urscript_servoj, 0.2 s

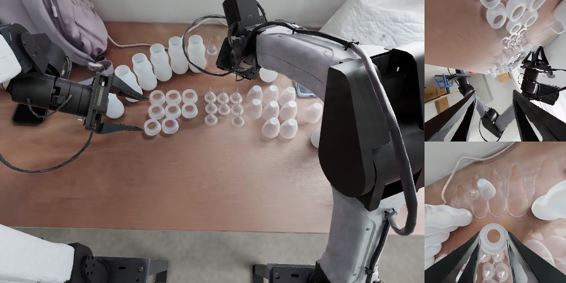R joints 21 122 93 -26 6 36, 513 -50 81, 58 11 -81, -20 -94 -27, 42. L joints 12 99 72 -73 57 -54, 300 149 162, 8 -84 -53, 93 -13 35, 60. Camera 50 -10 564, 43 2 -90, 4 -100 -1
servoj([0.3679, 2.1322, 1.6235, -0.4460, 0.1049, 0.6299]) # right
rq_move(145) # right
servoj([0.2059, 1.7234, 1.2544, -1.2756, 0.9989, -0.9429]) # left
rq_move(100) # left

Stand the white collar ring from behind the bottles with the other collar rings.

servoj([0.4068, 1.9798, 1.4179, -0.2835, 0.0006, 0.7304]) # right
rq_move(187) # right
servoj([0.1956, 1.7057, 1.2385, -1.2506, 1.0167, -0.9620]) # left
rq_move(101) # left
